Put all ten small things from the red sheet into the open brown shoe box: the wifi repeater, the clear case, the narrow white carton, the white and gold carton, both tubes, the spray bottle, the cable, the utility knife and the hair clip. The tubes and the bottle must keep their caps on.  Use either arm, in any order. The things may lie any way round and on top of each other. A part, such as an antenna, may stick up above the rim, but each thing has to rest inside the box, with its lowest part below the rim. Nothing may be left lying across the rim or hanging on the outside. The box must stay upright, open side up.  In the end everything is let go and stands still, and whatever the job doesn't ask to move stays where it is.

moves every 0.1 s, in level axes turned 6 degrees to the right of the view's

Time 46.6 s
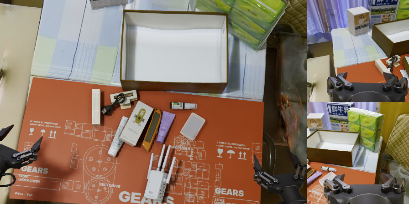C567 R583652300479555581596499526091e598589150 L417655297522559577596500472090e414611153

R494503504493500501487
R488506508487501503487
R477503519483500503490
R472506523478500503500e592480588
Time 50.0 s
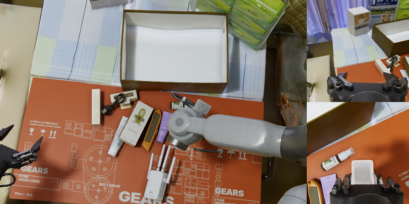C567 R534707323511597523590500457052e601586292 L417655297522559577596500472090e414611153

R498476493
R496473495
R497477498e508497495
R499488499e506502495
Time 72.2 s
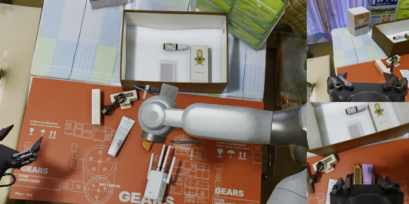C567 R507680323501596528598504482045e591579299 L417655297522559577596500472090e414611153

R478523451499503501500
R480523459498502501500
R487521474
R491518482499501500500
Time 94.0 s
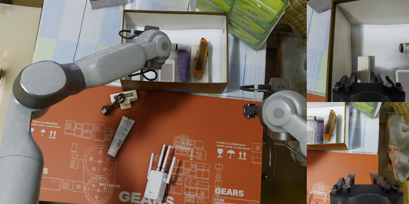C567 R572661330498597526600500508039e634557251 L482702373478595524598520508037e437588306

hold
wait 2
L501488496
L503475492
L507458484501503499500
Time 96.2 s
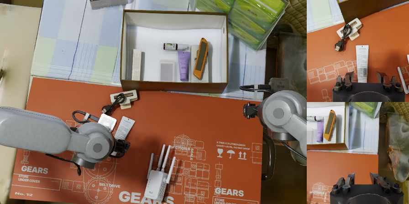C567 R572661330498597526600500508039e634557251 L475689302508597524595499469058e390573288

L498504499
hold
hold
hold
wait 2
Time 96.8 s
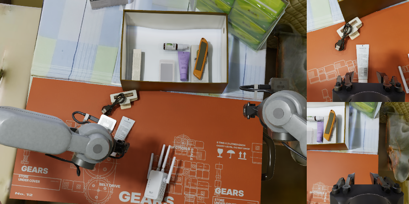C567 R572661330498597526600500508039e634557251 L474689302508597524595500469058e391573289

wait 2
L499514504
L498527508
L497537509
L499539510e522510515
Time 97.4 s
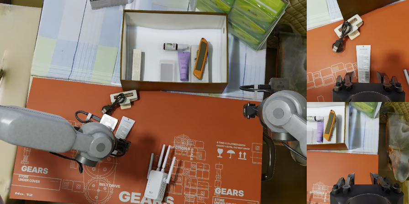C567 R572661330498597526600500508039e634557251 L475700305509597524595499469058e394577291

L499531507e523503516
L497522507
L498510505501499501460
L499504501501499501460
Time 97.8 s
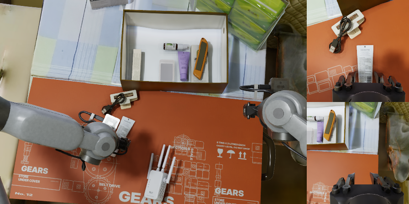C567 R572661330498597526600500508039e634557251 L475707308508597525595500470048e399578295

L500500499500500500460
L500500498499500500466
L500500499499500500466e502497502
L500500499500500500466
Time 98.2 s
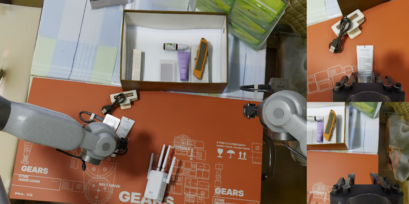C567 R572661330498597526600500508039e634557251 L475707308508597525595500470035e400578295

L499488496
L498476493
L499473492
L500477493e497479500
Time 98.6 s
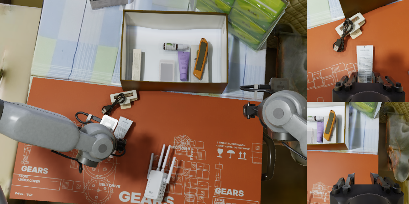C567 R572661330498597526600500508039e634557251 L474701306507596525595501470035e397574294

L501487496e501485502
L501495499
hold
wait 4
L501486503499499500490
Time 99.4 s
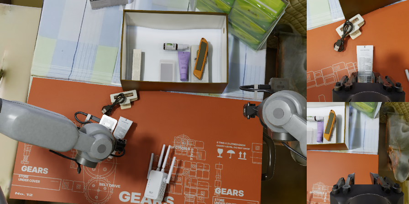C567 R572661330498597526600500508039e634557251 L474697305507597525595500470035e398569294

L502473507499497500490
L507458523501495499490
L509451532501495499490
L511451546502494499490
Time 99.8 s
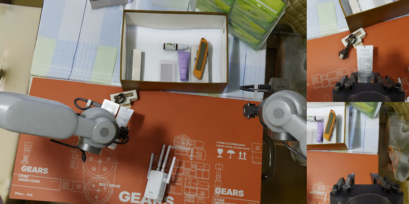C567 R572661330498597526600500508039e634557251 L476682313506597524597500476035e396560293

L511455552502493500490
L511464560502493500490
L511470564502494500490e511497507
L508481568501493500490e514507510
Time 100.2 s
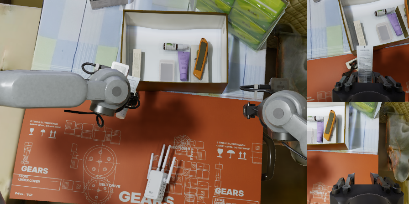C567 R572661330498597526600500508039e634557251 L480668334504597525599500484035e401555296

L509488568501492499490
L508496570501492500490
L508501569501492500490
L510515565501492500490e533530517
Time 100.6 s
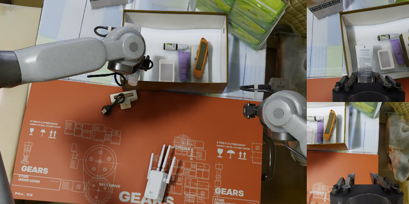C567 R572661330498597526600500508039e634557251 L484667357502597525600500492035e410558301

L510526561501492500490e536540516
L512544537499492500490
L513553521500492500490
L511554503500493500490
